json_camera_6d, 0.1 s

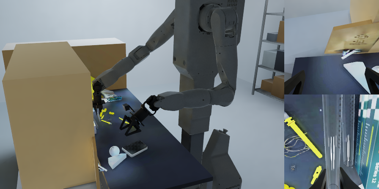R -321 138 1964, -1 94 34, -96 9 -27, 18. L -90 186 1372, -72 68 -13, -34 -19 92, 89. Base. Camera 869, 0 -94 -34
{"right": {"position": [-0.321, 0.138, 1.964], "rotation": [0.280, 0.325, -0.903, -0.960, 0.087, -0.266], "gripper": 0.018}, "left": {"position": [-0.090, 0.186, 1.372], "rotation": [-0.599, -0.710, -0.370, -0.342, -0.190, 0.920], "gripper": 0.089}, "base": [0.000, 0.000, 0.000]}

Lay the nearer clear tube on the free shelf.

{"right": {"position": [-0.326, 0.133, 1.970], "rotation": [0.271, 0.329, -0.905, -0.962, 0.080, -0.259], "gripper": 0.010}, "left": {"position": [-0.090, 0.186, 1.372], "rotation": [-0.598, -0.711, -0.370, -0.342, -0.190, 0.920], "gripper": 0.089}, "base": [0.000, 0.000, 0.000]}
